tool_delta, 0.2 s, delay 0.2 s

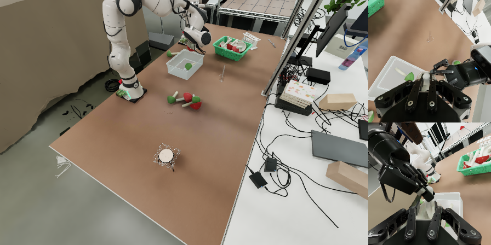R 66 577 1269, -18 43 88, 81 57 -11, 46. L 92 554 1279, 14 89 -44, -7 -44 -90, 20. Camera 874, -2 80 59, 100 2 0

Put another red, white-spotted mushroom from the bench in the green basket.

R495499456499500501506 L512495495501499501480
